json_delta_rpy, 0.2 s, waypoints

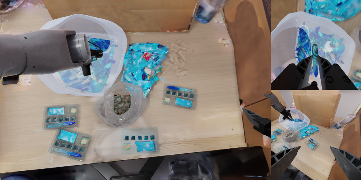R 251 -394 330, 74 31 -59, 40 -92 2, 82. L 564 126 155, 46 1 -89, -88 -10 -46, 14. Camera 94 -31 848, 41 -4 -91, -10 -99 0

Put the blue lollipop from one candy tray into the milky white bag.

{"left": {"position": {"x": 50.0, "y": 36.7, "z": -1.0}, "rotation": {"roll": -0.3, "pitch": -0.1, "yaw": 0.5}, "grip": 0.12}}
